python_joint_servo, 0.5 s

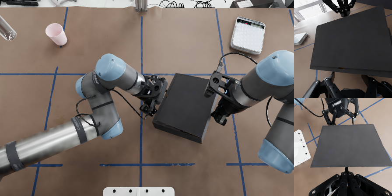R joints 37 -79 117 -84 121 3, 364 -270 142, -7 13 -99, 89 -45 -12, 0. L joints -30 -143 -62 -145 -121 28, 441 -94 64, -7 -57 -82, -92 35 -17, 88. Camera 189 -20 792, 35 -1 -94, -1 -100 1
right.servo_j([0.651, -1.374, 2.037, -1.462, 2.120, 0.047])
right.gripper.move(0.000)
left.servo_j([-0.521, -2.489, -1.073, -2.539, -2.115, 0.496])
left.gripper.move(0.088)

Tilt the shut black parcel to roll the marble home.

right.servo_j([0.683, -1.378, 1.990, -1.366, 2.219, 0.064])
left.servo_j([-0.529, -2.519, -1.094, -2.419, -2.172, 0.527])
left.gripper.move(0.087)
